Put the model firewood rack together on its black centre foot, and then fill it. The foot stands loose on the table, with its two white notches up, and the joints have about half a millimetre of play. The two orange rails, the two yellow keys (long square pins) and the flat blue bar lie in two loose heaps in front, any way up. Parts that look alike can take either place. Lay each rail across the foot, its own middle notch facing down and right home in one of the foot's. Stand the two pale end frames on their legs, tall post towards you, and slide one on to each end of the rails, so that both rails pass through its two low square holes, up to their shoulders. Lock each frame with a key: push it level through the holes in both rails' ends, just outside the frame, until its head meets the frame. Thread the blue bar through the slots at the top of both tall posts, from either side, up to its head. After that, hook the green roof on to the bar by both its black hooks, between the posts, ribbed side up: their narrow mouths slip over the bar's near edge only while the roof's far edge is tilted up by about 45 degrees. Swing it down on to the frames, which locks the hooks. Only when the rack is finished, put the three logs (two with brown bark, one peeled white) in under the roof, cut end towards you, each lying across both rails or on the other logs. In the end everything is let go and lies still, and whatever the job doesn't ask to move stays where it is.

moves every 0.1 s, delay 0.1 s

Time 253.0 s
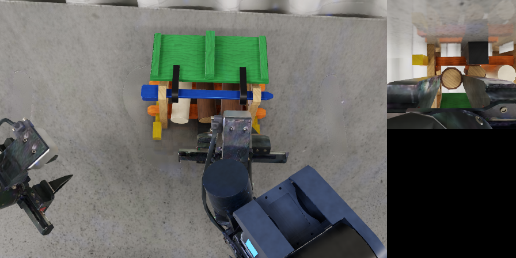C569 R518692330505536593400498506036 L450684302557569545438500579036

R498502500
R498501500
R498501500
hold
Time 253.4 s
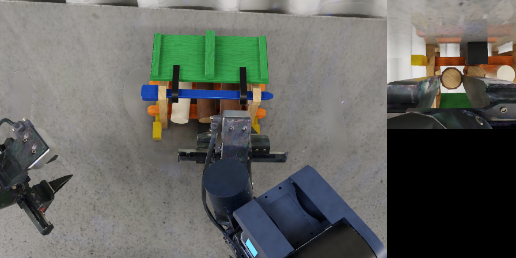C569 R518693330504536593400498505036 L450684302557569545438500579036

hold
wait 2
R500500500500500500514
R500500499500500500506
hold
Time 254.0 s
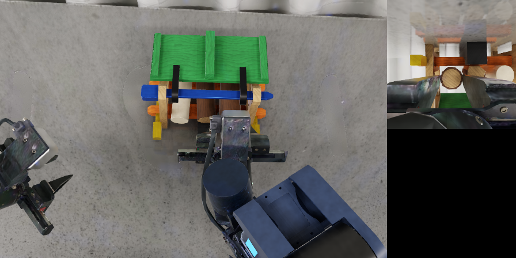C569 R518692330504536593400498505040 L450684302557569545438500579036

hold
hold
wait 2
R500497489497500500500
R500494479495500500500
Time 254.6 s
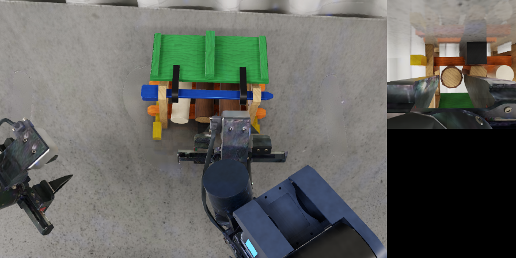C569 R518693329504536593400498505042 L450684302557569545438500579036

R500491472493500500500
R501492469492499500500
R506493474492494499500
R511493480493489499500
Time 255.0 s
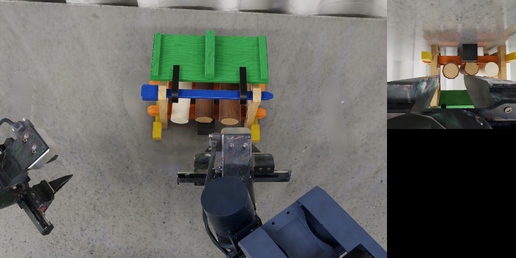C569 R518689319502544590400500502042 L450684302557569545438500579036

R515491485493484498500
R515489488494481497500
R514488489494480497500
R514490488494479496500
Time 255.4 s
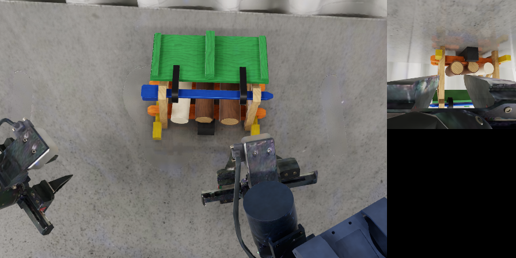C569 R524686314487552584401502484042 L450684302557569545438500579036

R514491487493478496500
R514492487493478496500
R514492486493478496500
R514493484493478496500
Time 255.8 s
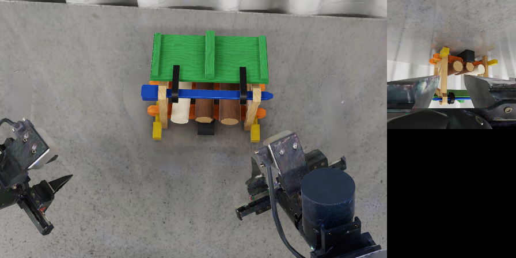C569 R531682311469559574409503459042 L450684302557569545438500579036

R513493484493479497500
R510494486494482497500
R508495488495485498500
R504497492496490499500
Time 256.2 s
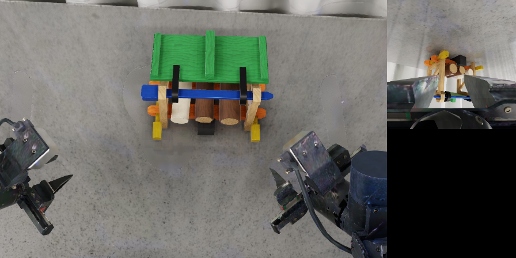C569 R536679307457566561420503440042 L450684302557569545438500579036

R503497494497492499500
R503496495498492499500
R504495495498492500500
R504495494498492500500
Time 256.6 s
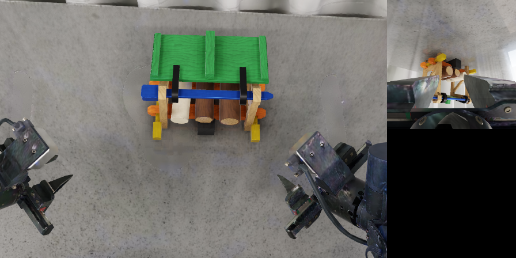C569 R538679305453569554426503432042 L450684302557569545438500579036

R504494494498492500500
R504494494498492500500
R501496496498495501500
R499497497499497501500
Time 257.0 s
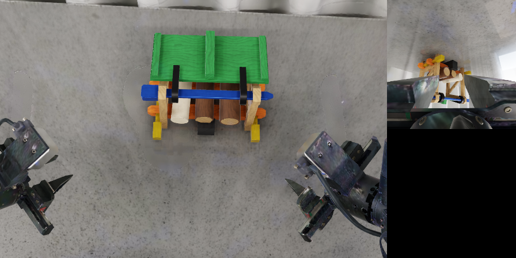C569 R540677304449571548432502427042 L450684302557569545438500579036

R498497499
R498497500
R498496500
R498496500
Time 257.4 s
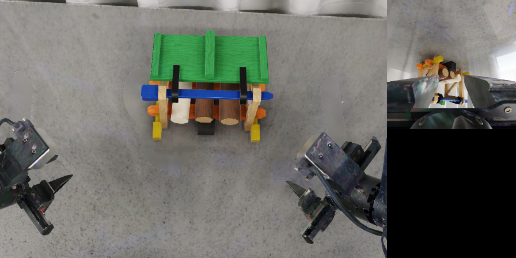C569 R540678303449572547433501426042 L450684302557569545438500579036

R499497500
hold
hold
hold
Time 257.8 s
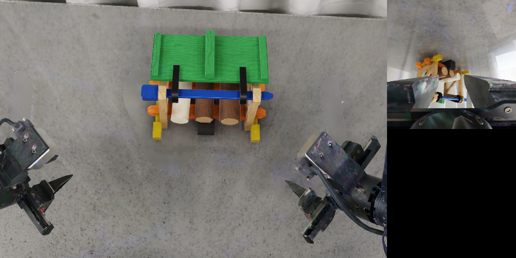C569 R539677303448571547434501425042 L450684302557569545438500579036

hold
hold
hold
hold
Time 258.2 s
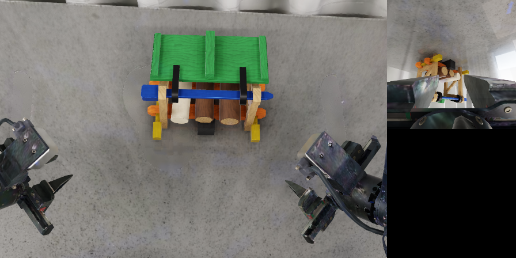C569 R539677303448571547434501425042 L450684302557569545438500579036

hold
hold
hold
hold
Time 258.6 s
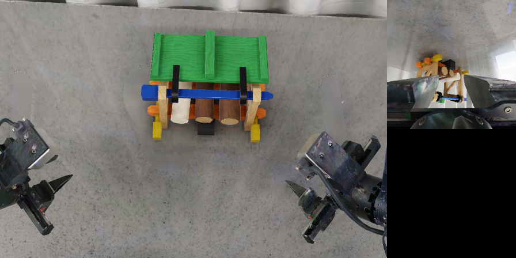C569 R539677303448571547434501425042 L450684302557569545438500579036

hold
hold
hold
hold
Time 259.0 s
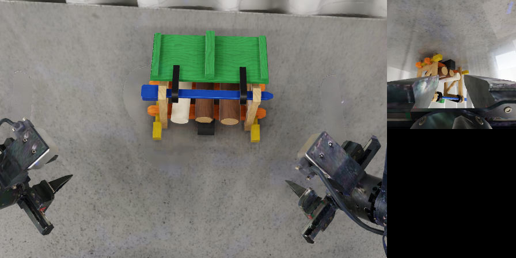C569 R539677303448571547434501425042 L450684302557569545438500579036

done
